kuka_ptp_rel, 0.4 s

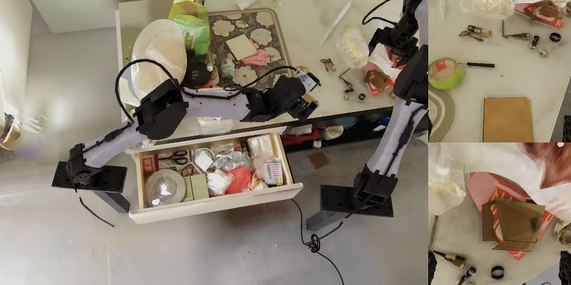R joints -11 135 131 -83 3 15, 458 -496 540, 4 -6 -100, -45 -89 4, 90. L joints -70 148 122 -3 -22 -10, 301 -228 528, 63 -63 -45, -71 -70 -2, 94. Camera -261 19 1340, 41 2 -91, 9 -100 2

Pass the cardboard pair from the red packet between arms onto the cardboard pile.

R: PTP_REL {A1 -0.13, A2 0.04, A3 0.16, A4 -0.13, A5 -0.34, A6 -0.10}
R: GRIP(89.6)
L: PTP_REL {A1 -0.03, A2 -0.07, A3 -0.25, A4 0.16, A5 -0.03, A6 -0.02}
